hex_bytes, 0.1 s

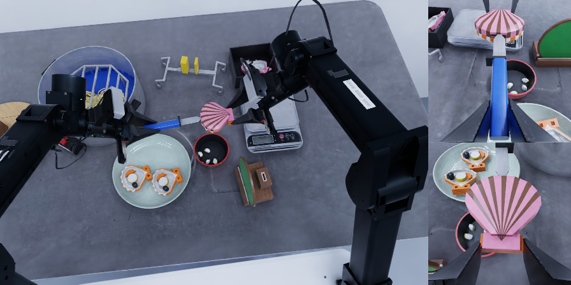R 35 628 346, -74 65 -16, -21 0 98, 38. L -150 614 307, 83 52 18, 22 -1 -98, 15. Camera 763, -2 92 40, 100 2 0

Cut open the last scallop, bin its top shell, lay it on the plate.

800800800800800800FFF7EB805818800800800FFF
